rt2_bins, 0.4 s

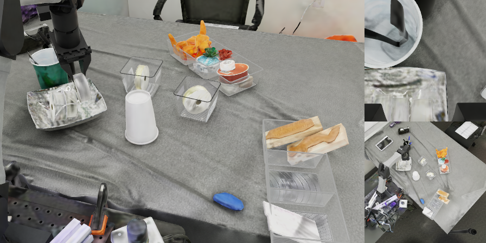R 470 89 111, 29 24 -93, 69 -72 2, 24. Camera -223 -393 597, 75 22 -62, 28 -96 0

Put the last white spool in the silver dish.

0 127 129 127 128 128 129 255
